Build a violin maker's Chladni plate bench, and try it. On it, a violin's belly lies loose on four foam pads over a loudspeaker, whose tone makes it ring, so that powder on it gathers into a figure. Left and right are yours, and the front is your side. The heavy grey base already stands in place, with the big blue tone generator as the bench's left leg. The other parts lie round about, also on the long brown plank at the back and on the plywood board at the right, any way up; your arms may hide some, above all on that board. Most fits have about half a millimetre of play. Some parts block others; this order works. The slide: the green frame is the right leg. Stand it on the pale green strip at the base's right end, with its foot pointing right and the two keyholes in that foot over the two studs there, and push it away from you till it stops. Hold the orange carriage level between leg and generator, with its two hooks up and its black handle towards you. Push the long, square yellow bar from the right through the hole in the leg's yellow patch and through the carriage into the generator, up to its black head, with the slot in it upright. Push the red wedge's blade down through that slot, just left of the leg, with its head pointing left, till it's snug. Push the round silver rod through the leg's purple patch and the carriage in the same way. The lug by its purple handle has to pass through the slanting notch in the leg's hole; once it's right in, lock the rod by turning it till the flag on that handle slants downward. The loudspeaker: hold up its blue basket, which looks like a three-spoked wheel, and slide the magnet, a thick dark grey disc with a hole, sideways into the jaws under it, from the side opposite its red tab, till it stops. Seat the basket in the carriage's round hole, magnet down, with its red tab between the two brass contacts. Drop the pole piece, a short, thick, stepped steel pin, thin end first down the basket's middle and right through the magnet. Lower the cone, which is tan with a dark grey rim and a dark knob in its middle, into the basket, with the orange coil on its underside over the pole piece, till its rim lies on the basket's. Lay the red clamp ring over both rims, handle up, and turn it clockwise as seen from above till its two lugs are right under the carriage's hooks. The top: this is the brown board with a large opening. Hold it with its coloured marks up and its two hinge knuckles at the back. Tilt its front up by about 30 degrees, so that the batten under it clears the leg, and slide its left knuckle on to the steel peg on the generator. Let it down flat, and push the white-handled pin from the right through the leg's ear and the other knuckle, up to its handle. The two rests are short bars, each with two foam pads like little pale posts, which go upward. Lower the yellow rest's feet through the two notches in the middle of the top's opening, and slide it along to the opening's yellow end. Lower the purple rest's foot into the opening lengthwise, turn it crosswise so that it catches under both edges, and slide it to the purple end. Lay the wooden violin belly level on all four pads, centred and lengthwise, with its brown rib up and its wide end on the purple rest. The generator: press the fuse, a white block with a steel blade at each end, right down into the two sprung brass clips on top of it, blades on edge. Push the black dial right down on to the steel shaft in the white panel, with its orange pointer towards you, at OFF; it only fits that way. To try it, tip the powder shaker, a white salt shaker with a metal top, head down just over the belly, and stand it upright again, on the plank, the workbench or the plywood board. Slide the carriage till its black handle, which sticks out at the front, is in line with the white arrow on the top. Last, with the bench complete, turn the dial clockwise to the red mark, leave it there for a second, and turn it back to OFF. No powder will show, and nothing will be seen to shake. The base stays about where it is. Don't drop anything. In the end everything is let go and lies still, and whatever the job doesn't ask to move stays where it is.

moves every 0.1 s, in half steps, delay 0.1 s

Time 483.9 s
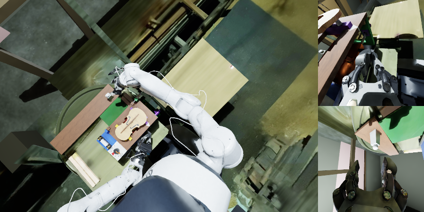C585 R427741300440579489517499401065e535701269 L484746233536530588587524457000e409673150

R511460528 L509500512
R509468522 L507500508e503510492
R506480515 L504500505e502508487
R503490510 L504502508
R501494506 L507502510
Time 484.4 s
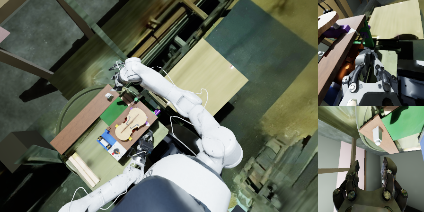C585 R429735304440579489517500401065e535699272 L486746235536530588587524457000e410675150

R499494504 L510500513
R499496504 L507500508
R499496504 L505500506
R499496504e509492512 L507502508
R499496504e509492514 L509500512e505512496
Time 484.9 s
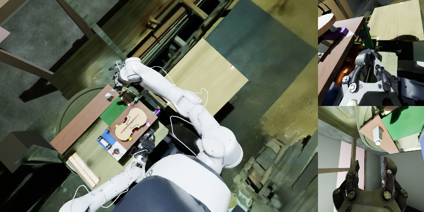C585 R429734304439579489517499401065e536699272 L488746237536530588587524457000e411676151

R501500506 L507500510e505512494
R500500503 L504500505
hold
hold
hold
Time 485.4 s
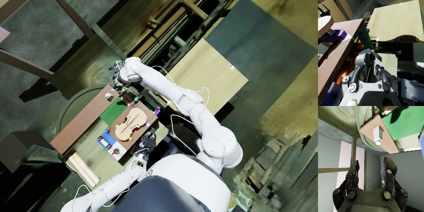C585 R429734304439579490517500401065e536698273 L489746239536530588587524457000e412677151

hold
hold
hold
L500500503
L502500504
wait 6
L491492476
L482482454498502499500
L490486440486506489500
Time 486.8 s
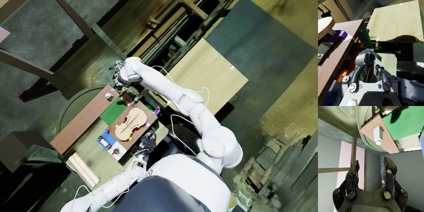C585 R429734304439579490517500401065e536698274 L488744236536530588587524456000e411676150

L503490440476510479500
L506484446473510479500e479462451
L501480456471508483500e481460455
L495470466468504486540
L488462473467504490540
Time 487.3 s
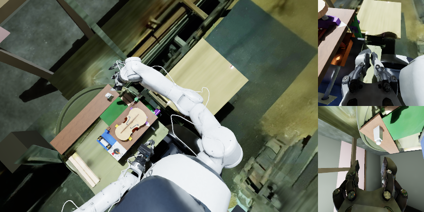C585 R429734304439579490517500401065e536698274 L490742222548544576585498447005e405666139

L481456478468504493536
L475454483468502496517
L468452489467498500506
L462452491466496502500
L456454494468496506500
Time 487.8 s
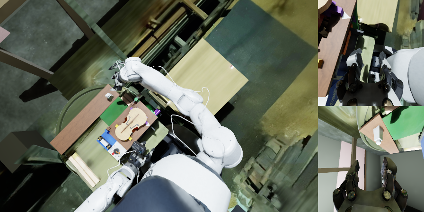C585 R429734304439579490517500401065e536698274 L484731215552566555584473453046e402651133

L451458498470494510500
L447460500470492513500e499464492
L443464499471490515500e500470497
L442470501472488517500
L437474500472486517500
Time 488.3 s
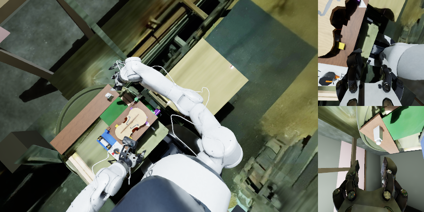C585 R429734304439579490517500401065e536698274 L472724213542583537589470467046e401641132

L434480500474486518500
L432484501474484521500
L434490498476484522500
L432492496477484523500
L436496494479484521500
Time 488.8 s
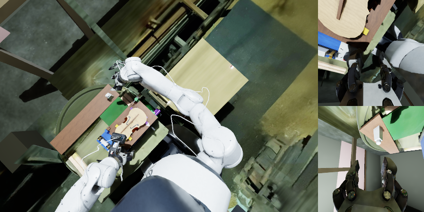C585 R429734304439579490517500401065e536698274 L456720211522596518597480487046e401633138

L445498496484486518500e503492520
L455502496486488515500e501498516
L477502500494494508500
L481502498495496506500
L478502496494494508500
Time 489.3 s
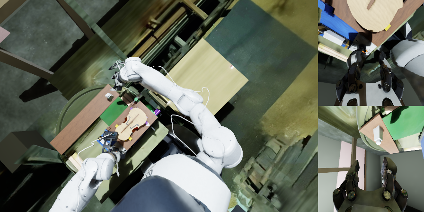C585 R429734304439579490517500401065e536698274 L445720210508599507600492498046e402630143

L475502496493492510500
L480502497494494508500
L482502497495496506500
L482502497495496506500
L481502495495496506500
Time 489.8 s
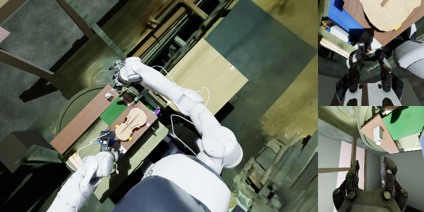C585 R429734304439579490517500401065e536698274 L441721209502600502600498504046e402629145

L482502497496496505500
L488502499
L496500499
hold
hold
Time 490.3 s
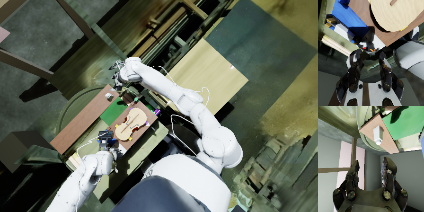C585 R429734304439579490517500401065e536698274 L439721209500600501600500505046e403629146

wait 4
L498516499
L498526499
L501530498
L500524500
L500518500
L500516500
